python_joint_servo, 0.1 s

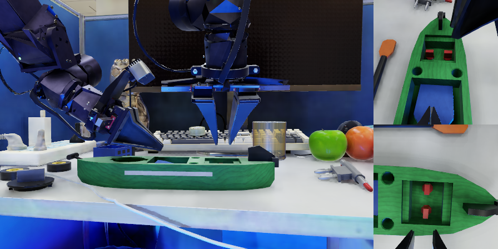R joints 37 113 92 -53 13 37, 375 -68 77, 30 -2 -95, -3 -100 1, 17. L joints -18 122 84 -24 55 60, 409 33 63, 0 -87 -49, -100 0 0, 0. Camera -33 -16 111, 100 0 -4, 0 -100 0
right.servo_j([0.649, 1.977, 1.614, -0.928, 0.220, 0.644])
right.gripper.move(0.017)
left.servo_j([-0.309, 2.132, 1.463, -0.412, 0.967, 1.051])
left.gripper.move(0.000)

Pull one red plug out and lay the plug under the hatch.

right.servo_j([0.639, 2.001, 1.590, -0.886, 0.209, 0.652])
right.gripper.move(0.016)
